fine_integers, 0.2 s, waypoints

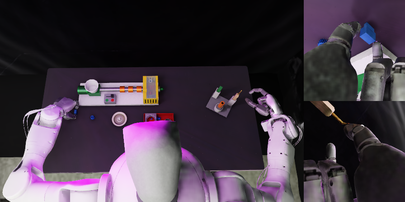R 433 -470 178, 52 72 -45, -82 58 -2, 29, tips -50 -74 200, -47 -111 199, -28 -77 98, -6 -78 91, 12 -85 82. L 430 420 26, 1 -1 -100, 100 -5 1, 33, tips -48 75 197, -47 118 196, -26 79 99, -6 81 93, 13 86 83. Camera 22 17 1262, 35 -1 -94, -3 -100 0
43270,-46967,17803,-9733,18503,5747,2870,-4964,-7449,20013,-4665,-11109,19883,-2801,-7719,9790,-642,-7764,9149,1241,-8451,8179,43044,42005,2608,22724,21556,-21,3349,-4825,7543,19656,-4723,11752,19648,-2632,7919,9878,-612,8149,9317,1286,8649,8301

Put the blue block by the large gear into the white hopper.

43252,-46992,17804,-9782,18511,5788,3030,-4959,-7483,20004,-4638,-11032,19860,-2801,-7718,9791,-642,-7764,9149,1236,-8460,8173,43034,41991,2072,22719,21566,-11,3643,-4819,7556,19652,-4717,11735,19644,-2623,7905,9896,-605,8137,9333,1282,8655,8296
